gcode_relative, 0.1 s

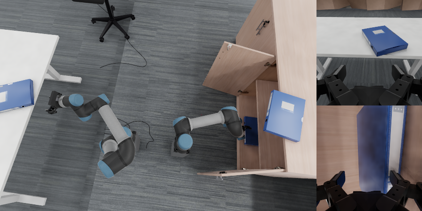R 309 -979 145, 0 -94 -34, 0 34 -94, 85. L 87 732 967, -4 88 -47, 100 4 0, 85. Camera -249 -66 2183, 33 4 -94, 13 -99 0

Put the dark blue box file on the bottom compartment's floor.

T1 G91 G1 X0.0 Y0.0 Z0.0 A0.0 B0.0 C0.0 S84.8
T2 G91 G1 X0.0 Y0.0 Z0.0 A0.0 B0.1 C0.1 S85.0
